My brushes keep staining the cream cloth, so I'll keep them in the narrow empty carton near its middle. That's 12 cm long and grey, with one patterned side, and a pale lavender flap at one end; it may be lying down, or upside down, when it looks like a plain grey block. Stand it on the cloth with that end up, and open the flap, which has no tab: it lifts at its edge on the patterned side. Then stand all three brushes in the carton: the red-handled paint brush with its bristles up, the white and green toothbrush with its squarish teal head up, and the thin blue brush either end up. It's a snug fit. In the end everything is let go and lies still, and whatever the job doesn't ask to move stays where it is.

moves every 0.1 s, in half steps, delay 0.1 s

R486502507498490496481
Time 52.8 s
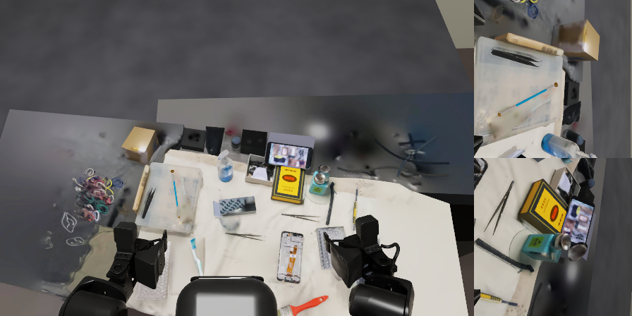C562 R576762333477560577596500529105e576751218 L436760331509557582600499490105e423756218

R471506512498482492481
R453510518495472490485
R443512523493464488495
R439510527493462486500
R439510527495462484500
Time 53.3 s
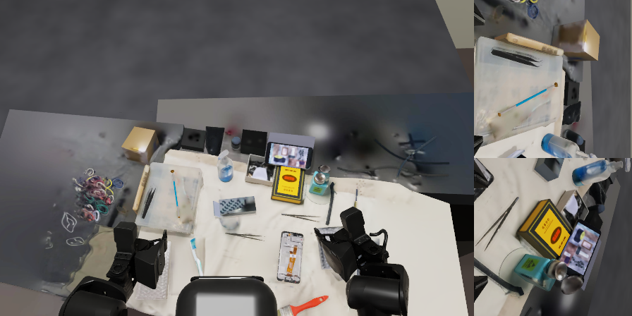C562 R566764337465566567586494551086e587748225 L436760331509557582600499490105e423756218

R437510525495460486500
R439512525493460486500
R441510527493462484500
R439508527495462484500
R439508527495462486500
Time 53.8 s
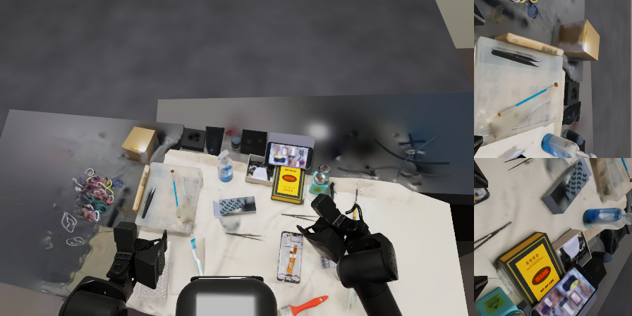C562 R552767342455573551565488575086e599742240 L436760331509557582600499490105e423756218

R439510527495462486500
R441510529495462484500
R441508529495462484500
R444508531495462486500
R444508531495462486500
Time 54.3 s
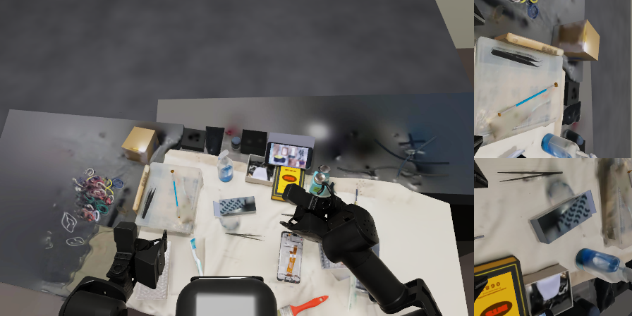C562 R537770348450581530535487593086e603735261 L436760331509557582600499490105e423756218

R444508531495464484500
R445506529497466486500
R461502520500478492500
R471502518500482492500
R471504514498482492500
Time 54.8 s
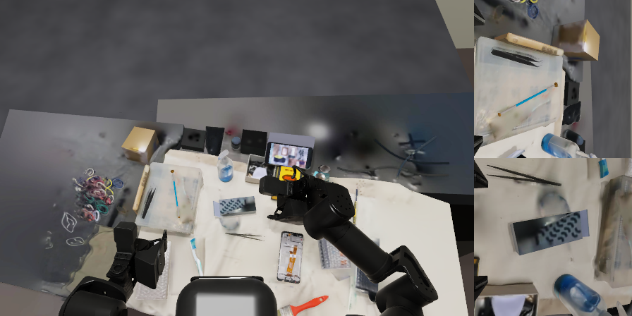C562 R526772353453587514508488599086e599730278 L436760331509557582600499490105e423756218

R471502514498482494500
R477502511498486496500
R483502511498490496500
R484502507500492496500
R486500507500492496500
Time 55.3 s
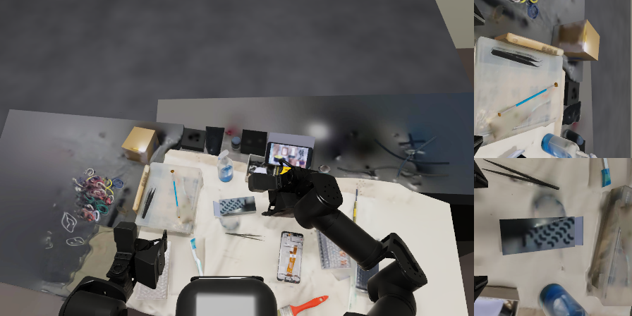C562 R520773356456590507496490599086e594728286 L436760331509557582600499490105e423756218

R488502505500492498500
R488500507500494498500
R490502505498494498500
R488500505498492498500
R492500504
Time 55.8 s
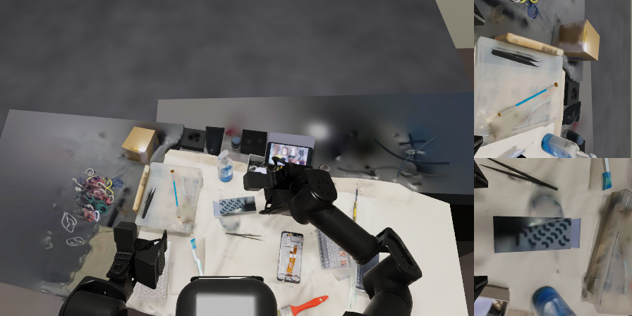C562 R518774357458591503490492599086e591727288 L436760331509557582600499490105e423756218

R496500502
hold
hold
R486524501
R474548501
R466566496
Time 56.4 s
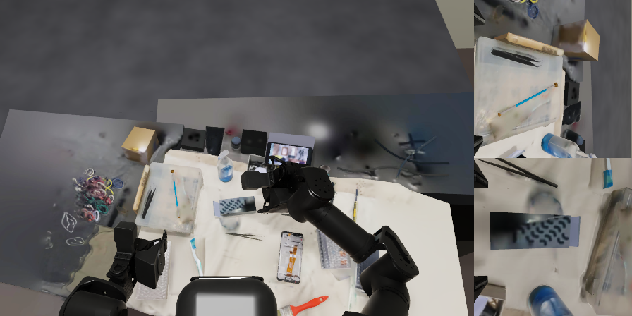C562 R516776358458591503488491599086e590728290 L436760331509557582600499490105e423756218

R468572496 Le478494497
R478550495 Le472492497
R484538495 L492502500
R484534501
R488526497500500500460
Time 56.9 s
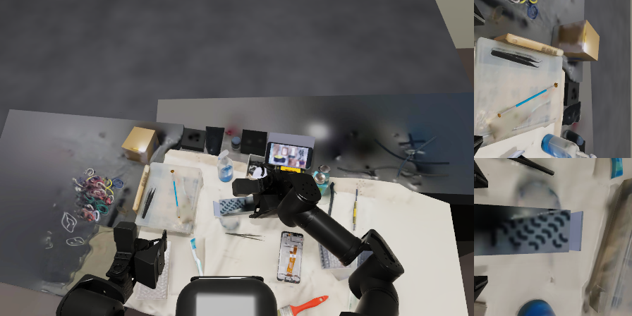C562 R510788358458591503488491599086e584732289 L435760331508557582600500490105e420755217

R496512496500500500460 Le480494497
R500502498500500500460 Le480494499
R498500500500500500460
R498500498500500500460
R498500498500500500460
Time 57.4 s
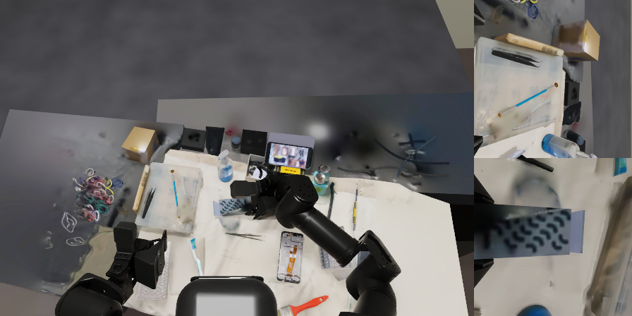C562 R509790358458591503488492599053e583733289 L435760331508557582600500490105e418754217

R498500498500500500460
R500474498 L512490495506506496480
R500448500 L526480493512512491480
R496428496498496508490 L533476486513516489485
R495420490497494514490 L533474486515518487495e449458449
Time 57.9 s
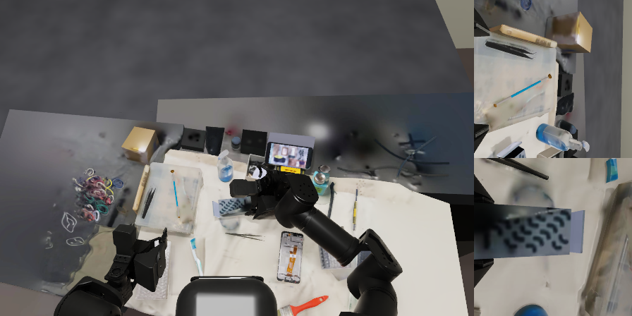C562 R508783356457590500487493599053e584732289 L440756330518550585598495483086e414751211

R497426486495494514490 L531474486513516489500e451456452
R495428480491492518490 L533478484513518487500
R491428472487490525490 L541470484517522485500
R495446478491492518490 L529482486511514489500
R497450476491494518490 L531480486511514489500
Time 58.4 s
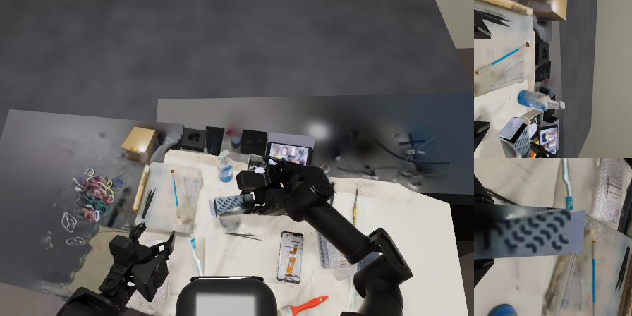C562 R506768350444582490481499598053e587730289 L448749328535536587594488467085e407742201

R492442468489490525490 L541470486517520485500e485472475
R497450476491492518490 L531480486513516487500e483476481
R497450476491492518490 L531484486511516487500
R492440468487490523490 L539474486515520485500
R495450476491492518490 L531478488513516489500
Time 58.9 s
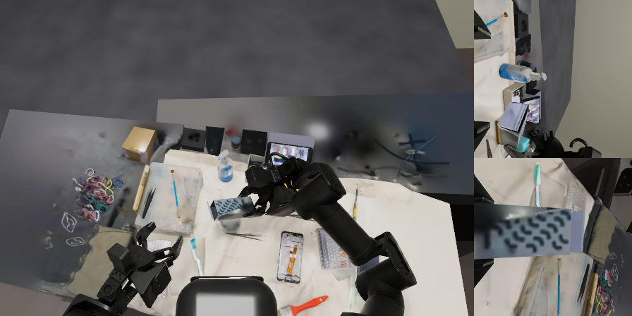C562 R504754342431568475471506596053e589731287 L457741324553516583585484450085e405738196

R493450476491494520490 L531480488513516489500
R490440466487490525490e512494495 L539470486515520485500
R493450472491492520490e514490499 L531478488511514487500
R497450478493492516490 L532476490513514487500
R492440470489490523490 L539470486517520485500e495508514
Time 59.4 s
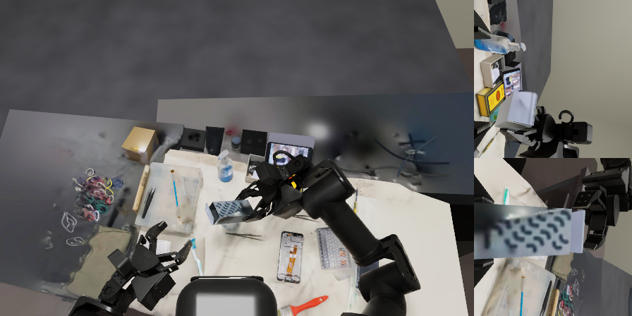C562 R502742335422552464463509593053e590731286 L465734321565500576575483436085e405738196

R493448476491492518490 L532476490513516487500e493506514
R493452474489492519490 L534476490513516487500
R492446468487490521490e506496498 L537470488515518487500
R495450472491492520490e510494499 L532474490513516487500
R497460482495494514490 L535470488517518485500
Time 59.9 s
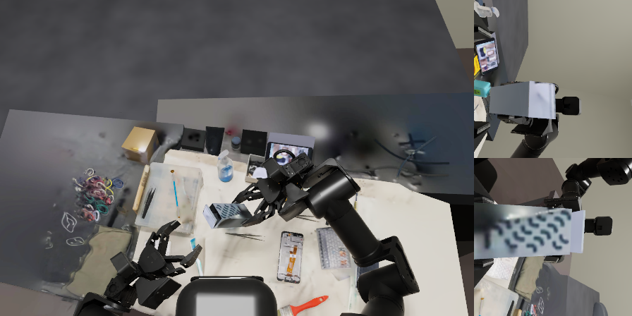C562 R500730328418535454455511589053e590732285 L473728318574485565563485424085e405741200

R497462482493494514490 L543462484521522483500
R497476488495496510490 L534474490513516487500
R500490494 L518486497506508492500
Re512486503 L510490497504504496500
Re514484505 L510490497504504496500
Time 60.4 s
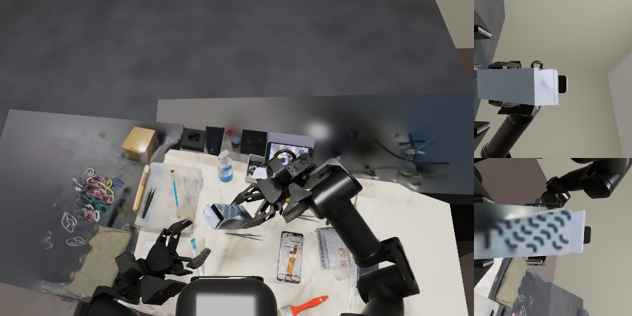C562 R499724325417525450451511587053e590732285 L480722316580470553552489415085e408745205

L510492497504506496500
L510492497504506496500
L504494498
hold
hold
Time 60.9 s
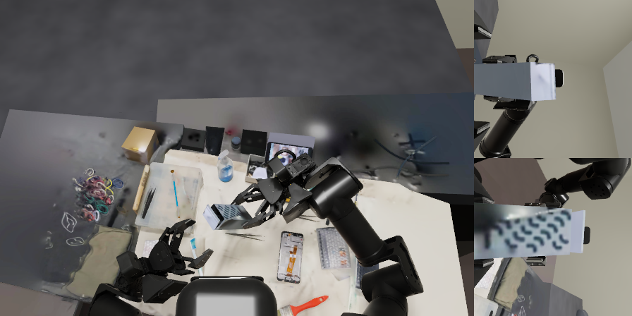C562 R499724325417526450451510587053e592730285 L481720315581468549549490413085e408746207

hold
hold
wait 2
L521492511
L539482522500498502500
L554474529
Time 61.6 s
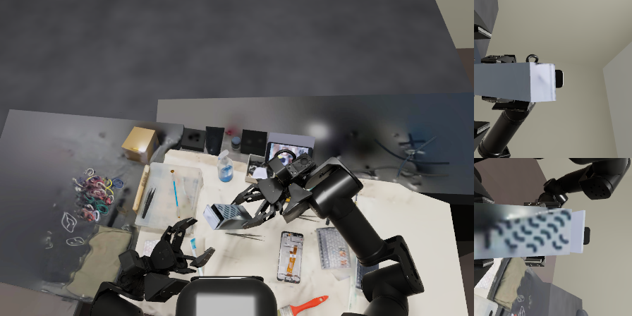C562 R499724325417526450451510587053e592730285 L484720317580468550549489414085e409748209

L558472531
L547478526
Re510488503 L535484518
Re510488503 L519494511498500502460
L506498504498500502460
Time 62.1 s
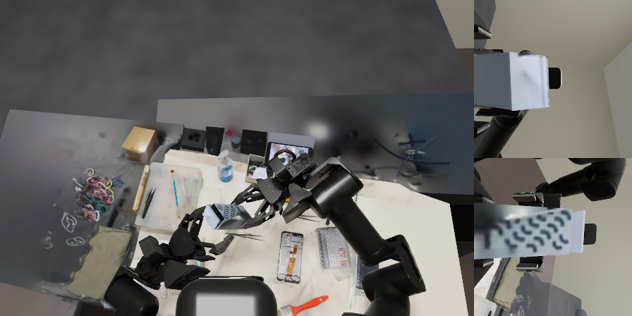C562 R499723325417526450451510587053e593729286 L495715323580468550550490414081e414753219

L500498500500500500460
L500498502500500500460
L500500500500500500460
L500500500500500500460
L500500500500500500460
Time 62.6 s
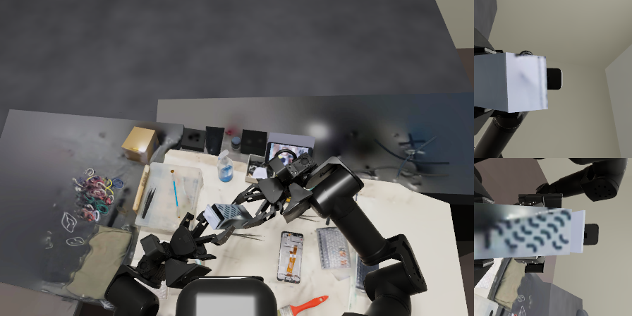C562 R500724325417526450451510587053e593729286 L495715323580469550550490414051e414754220

R498500500500500500526
R498500500500500500526
R498502500500500500523
R500502500500500500508
hold
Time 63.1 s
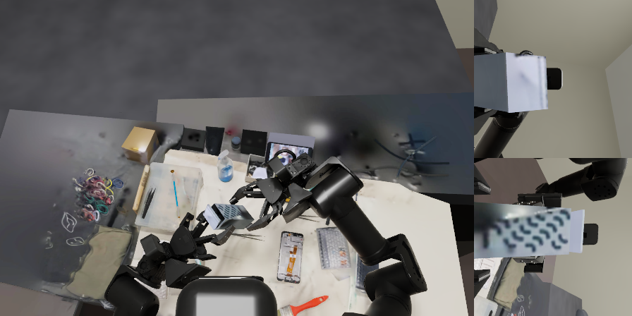C562 R499724325417526450451510587077e593728286 L495715323581469550550489414051e414754220

hold
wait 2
R523494513
R543486526
R560504533506504494460
R562524529509506489460
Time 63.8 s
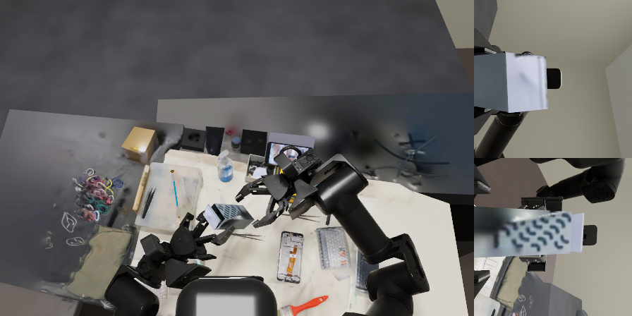C562 R506723328417528451451510587068e596727285 L495715323581469550550490414051e413754220

R545526518505504490460
R524544501507506490460e529486482 L502516498498502506490
R513562489511506485463e531490474 L504532496497504512490
R515578479509506482476 L506542496497504514490
R511576479511506483494 L506554496495504516490
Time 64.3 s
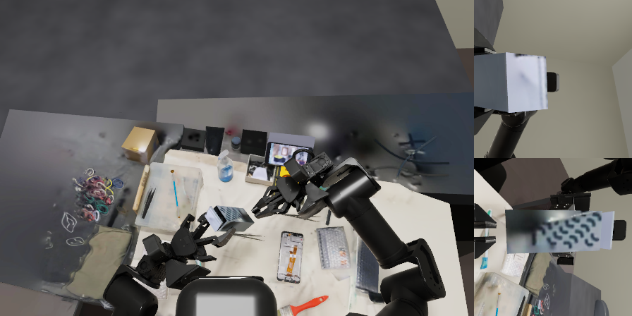C562 R512734330418540458457507590004e601724281 L496719323583473549549491413051e412753220

R511576479511506483500 L508568494493506520490
R511576479509504483500 L508574492491506522490
R511576479509504483500 L508574492491506522490
R511576479511506483500 L508574492493508524490
R513574479511506483500 L508572492493508524490
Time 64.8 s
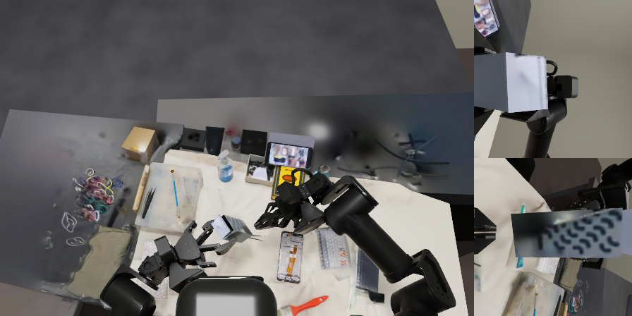C562 R515752327423555468463503593000e606725275 L498735321588492546546495411051e406751221

R511560481507504488500 L508570494493508522490
R507546484505502490500 L508572492493508522490
R505538488506502492500 L506570494493506522490
R504520492 L508570492493506522490
R502508494 L508572492493508522490
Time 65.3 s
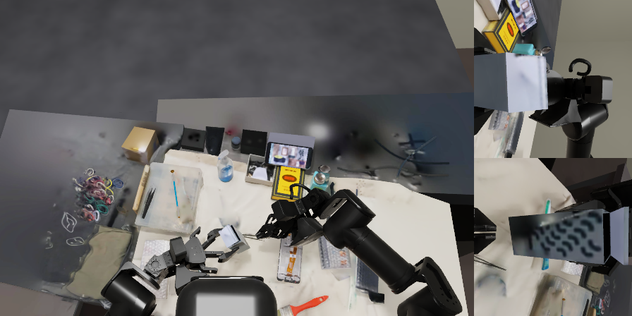C562 R517765324428564475467500594000e608725270 L500755319591515540540498408051e402749225

L508570492493508522490
L506562494493506520490
L506552496495504516490
L504544496497504512490
L502536496497504510490
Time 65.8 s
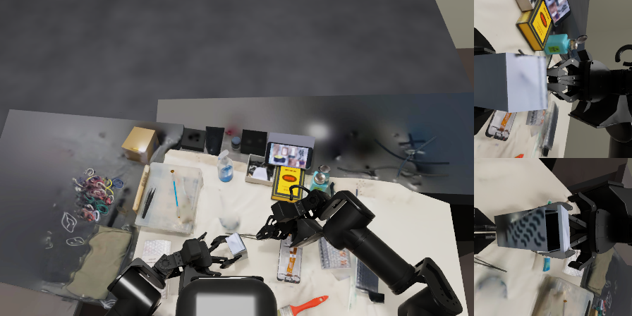C562 R517765323428565475467500594000e609725270 L501769317589530534536500407051e401749229

L500530498498502506490
L500522502
L500520500
L500514500498500502490
L500512500
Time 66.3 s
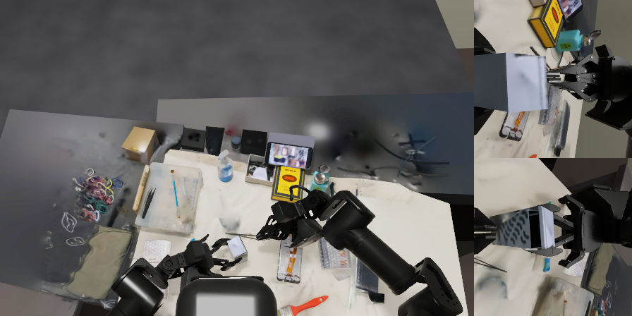C562 R517765323428565475467500594000e609725270 L502776316588534532535500406051e401750230

L500510502
L500510502
L498510502
L498512500
L498512500
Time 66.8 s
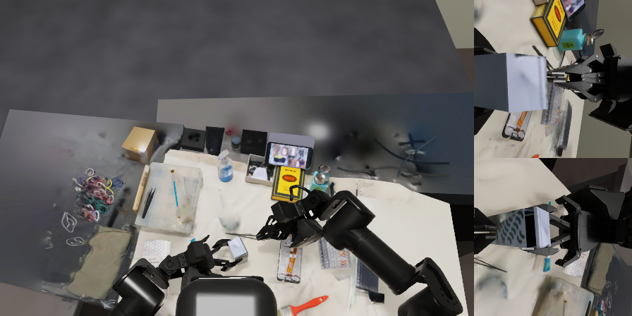C562 R517765323428565475467500594000e609725270 L502777317588534532534500406051e401750230

L496510500
L496510500
L496510500
L496510500
L496510500
L496510500
L496510500
L496510500
L496510500
L496510500
L496510500
L496510500
R479504489500502500500 L496510500
R459506476498504500500 L496510500
R452504470 L496510500
R457502476 L496510500
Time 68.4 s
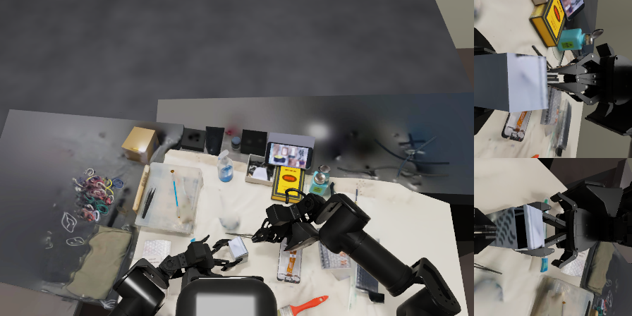C562 R511766320428565476469501595000e608726270 L502777317589533532534500406051e401750230

R467496484 L496510500
R471488487 L496510500
R478480491500500506500 L496510500
R474472491499498514500 L496510500
R471466487493498526500 L498510500
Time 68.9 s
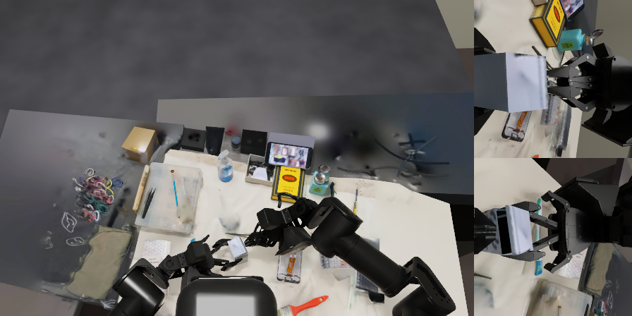C562 R508766319428565477470501595000e606728270 L502777317589533532534500406052e401750230

R469464486490496537500 L498510498
R475484489488500535500 L498510498
R471484485486500537500 L498510498
R463486482486498535500 L498510498
R457486476488498533500e465544480 L500510498
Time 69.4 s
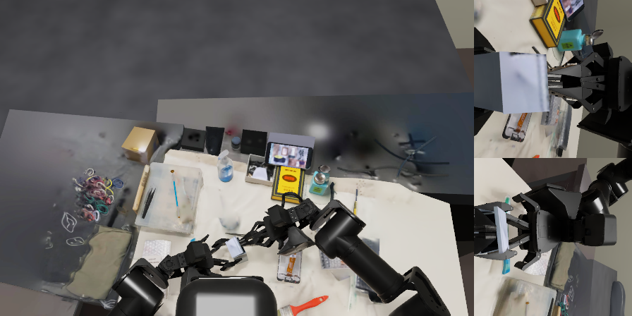C562 R503760318413542473470500595000e604733266 L501777317588534532534501406052e401750230

R451494475493498520500e465540484 L502512500
R453506476496498508500 L508512502e508506502
R457510482 L506510500
R457508480 L498510498
R473504487 L498510498
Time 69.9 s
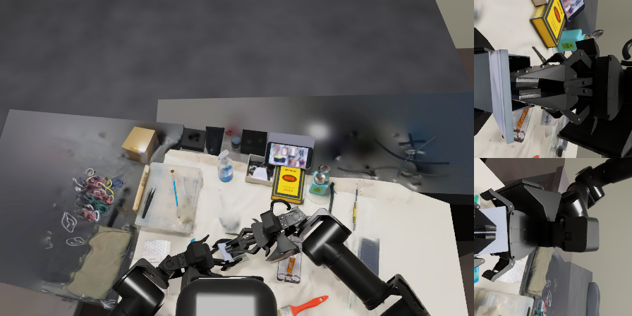C562 R492760313409530470469500595000e598739263 L502777317588533533534500406052e401750230

R488500493 L498508498
R517494509 L498508498
R537486516500500498500 L498508498
R553484525502502494500 L498508498
R551484525502502494500 L498508498
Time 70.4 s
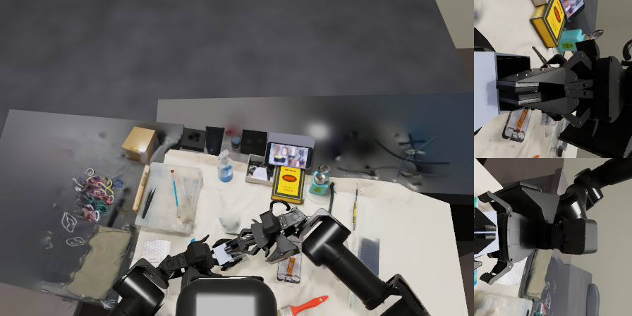C562 R494759313410530469468501595000e598739263 L502777317588533533534500406051e401750230

R541484520 L498510498
R533488516502500498500 L498510498
R527492515 L498508498
R523492513 L498508498
R519492511 L498508498
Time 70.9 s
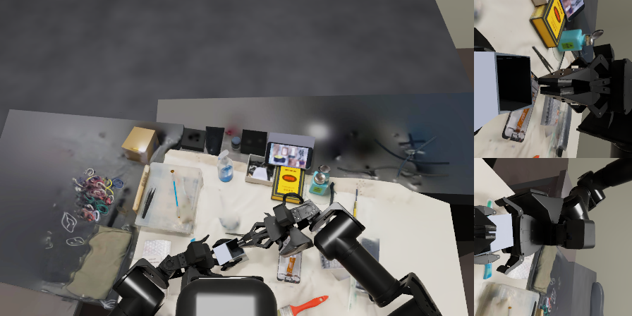C562 R503757316410533470468501595000e603735264 L502777317588533533534500406051e401750230

R517494509502500498500 L498508498
R515494509 L498508498
R512494507 L498508498
R512494507 L498508498
R512494507 L498508498
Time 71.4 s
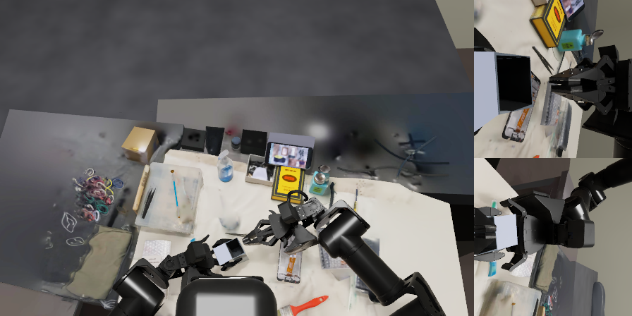C562 R506756318411534470468500595000e604734264 L502777317588533533534500406051e401750230

R510496507 L498508498
R506496506 L498508498
R504498504 L498508498
R502498502 L498508498
R502498502 L498508498
R502498502 L498508498
L498508498
L498508498
L498508498
L498508498
L498508498
L498508498
L498508498
L498508498
R507506488503500490540 L498508498498500502524
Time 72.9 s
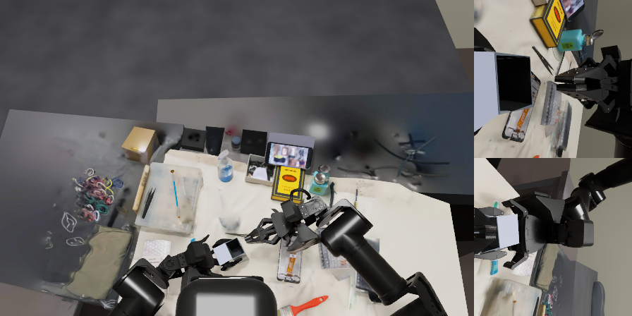C562 R507755318411534470468500595000e606732263 L502777317588533533534500406051e401750230

R517512477507500482540 L498508498498500502524
R524520459509498474540 L498508498498500502521
R529528448510498467528 L502494502502500498507
R533528442512498465516 L476484491
R533528440512498465507 L449476483
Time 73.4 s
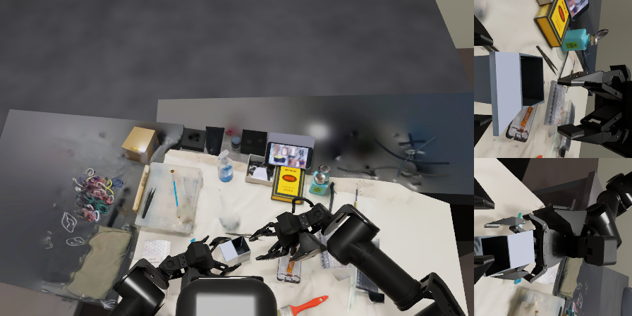C562 R513759312420554474469499595051e612725261 L501778316588535532534499406074e400749230

R529526446510498467500 L433474481502504504464
R525522451509496472500 L433472483504508506464
R520518459507496478500 L441474489506508506473
R524520455509498474500 L460484500509516514491
R529526448510498467500 L474492509513524519500
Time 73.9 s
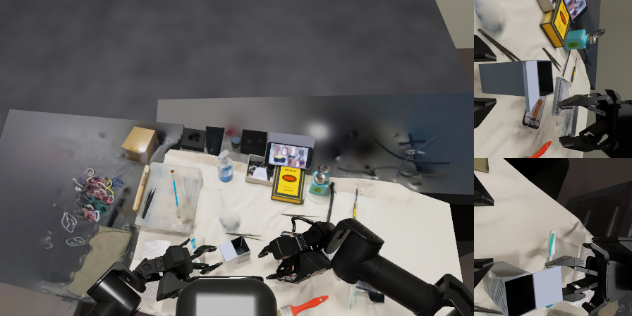C562 R521765301437575479467499595055e619715257 L486774312588538527528503404039e389740227

R531526440510496465500 L481494519515528523500
R529524440510498467500 L485498517513530523500
R529522440512498467500 L485500517513530523500
R529524440510496465500 L485500515513530523500
R527524439508496468500 L487500513513532521500
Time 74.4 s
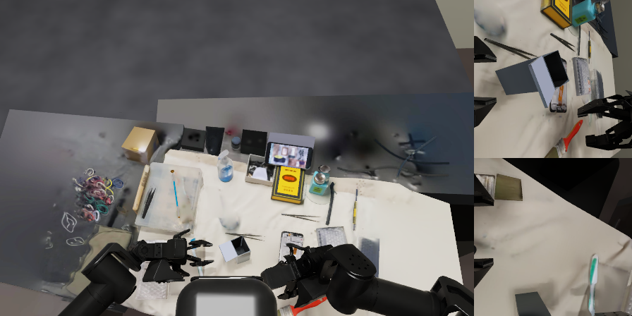C562 R531773288468594490467499594055e621711257 L481774314583556508498518402038e384736241

R521522437508496470500 L487498513513532521500
R515518443507496476500 L487500513513530521500
R509516451503496482500e477540511 L487498511513530521500
R504510468499496490500e486528499 L486500509511532521500
R497508482 L484498509511532521500
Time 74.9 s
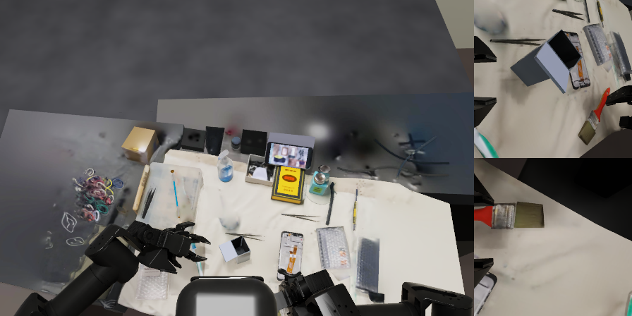C562 R536776279487599496465499594055e617717260 L478774316572569494470524408038e384734252

R498504494 L486498509513532521500
R498502496 L486500509513532521500
L488500507511532521500
L486500509511530521500
L486498509511532521500
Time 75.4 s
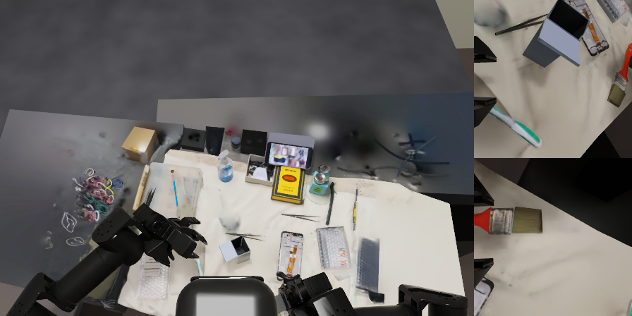C562 R536777278488599496464500593055e616719260 L473775318553583484440523423038e386732263

L486498507511532521500
L488500507511532521500
L486500507509532522500
Re499506488 L486500509509532522500e507470550
Re501506488 L488500509509530520500e503462548
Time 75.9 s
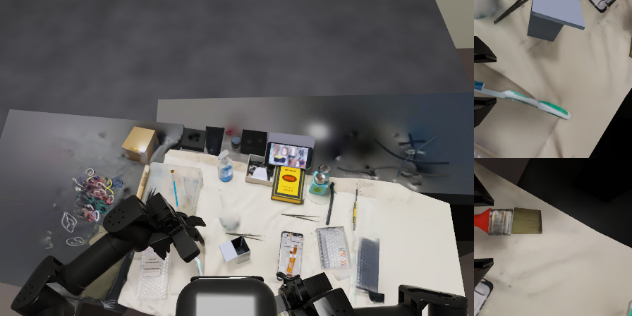C562 R536777278488599496464500593055e616719260 L469775319529594479416514448038e390729273

L490500505505520514500
L490500503505518514500
L490500505507522516500
L494498504505522514500e504466534
L494498504505518512500e498458534
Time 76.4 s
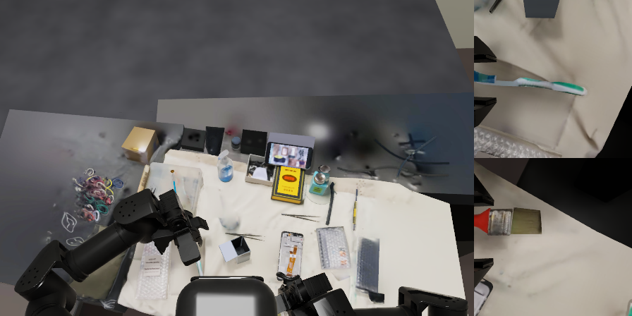C562 R536777278487599495465500594055e616720259 L467775320514597480407505464038e391725280

L488500505505518512500
L494500502502512506500
hold
hold
hold
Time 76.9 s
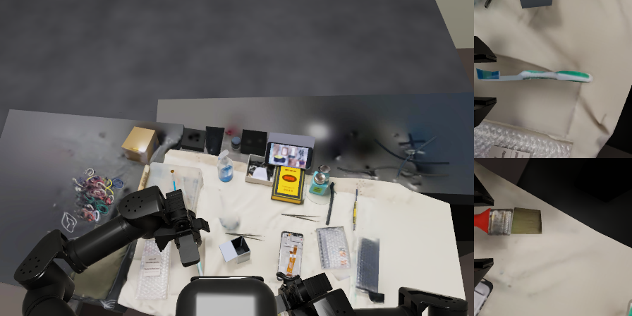C562 R536777278488599495465500594055e616720258 L465775320506598481404501473038e392720284

hold
R502520492
R505538484500502502500
R509550478
R511546479
R509540483498502498500
R507528490e499508478
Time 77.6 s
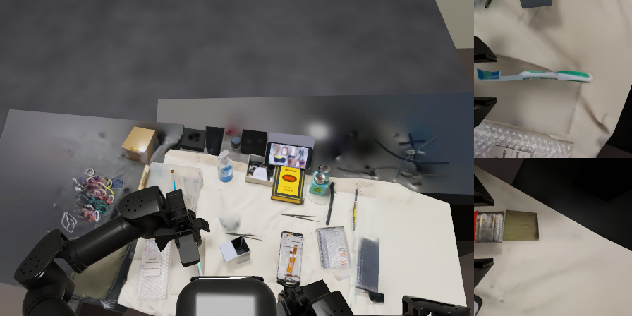C562 R536787274486599496466499594055e617720254 L465775320506598481404501473038e392720285

R504524494e497510482
R502522496
R500520498
R500514500
R500512500
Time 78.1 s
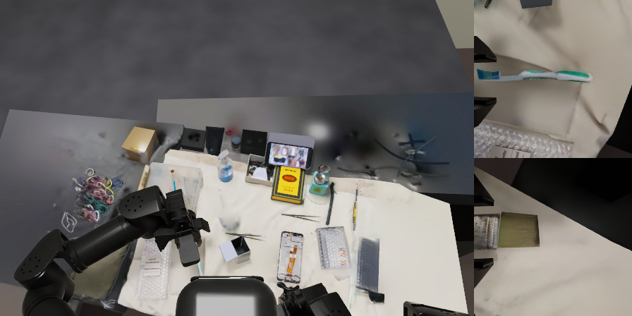C562 R537792274487599495466500594055e617721251 L465775320506598481404501473038e392720285

R500510500
R500510500
R500512500
R500510500
R500504500500502500460
